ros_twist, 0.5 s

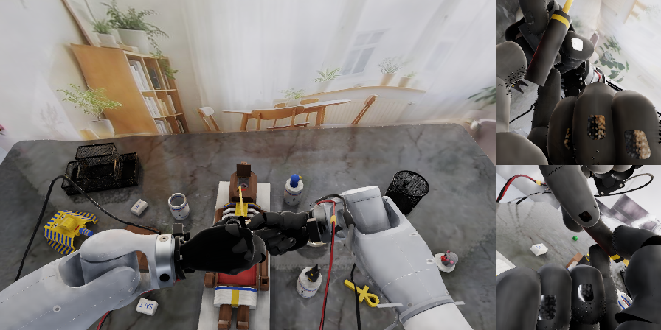R 394 -7 182, 2 86 51, 19 -50 84, 12, tips -6 -141 211, 2 -151 192, -6 -114 116, 1 -118 100, 4 -112 83. L 354 -14 185, 39 -34 -86, 17 -89 42, 23, tips -13 152 194, -4 173 185, -14 134 98, -5 130 90, 3 129 80. Camera 98 -12 714, 66 -1 -75, -1 -100 0

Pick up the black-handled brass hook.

right_twist: {linear: {x: 0.000, y: 0.000, z: 0.000}, angular: {x: 0.00, y: 0.00, z: 0.00}}
right_gripper: {position: 0.029}
right_thumb: {thumb_x: -0.013, thumb_y: 0.013, thumb_z: 0.006}
right_index: {index_x: -0.006, index_y: -0.014, index_z: 0.010}
right_middle: {middle_x: 0.000, middle_y: 0.000, middle_z: 0.000}
right_ring: {ring_x: 0.000, ring_y: 0.000, ring_z: 0.000}
right_little: {little_x: 0.000, little_y: 0.000, little_z: 0.000}
left_twist: {linear: {x: -0.001, y: 0.000, z: 0.000}, angular: {x: 0.00, y: 0.00, z: 0.00}}
left_gripper: {position: 0.000}
left_thumb: {thumb_x: 0.012, thumb_y: 0.012, thumb_z: -0.008}
left_index: {index_x: 0.008, index_y: -0.015, index_z: -0.008}
left_middle: {middle_x: 0.000, middle_y: 0.000, middle_z: 0.000}
left_ring: {ring_x: 0.000, ring_y: 0.000, ring_z: 0.000}
left_little: {little_x: 0.000, little_y: 0.000, little_z: 0.000}
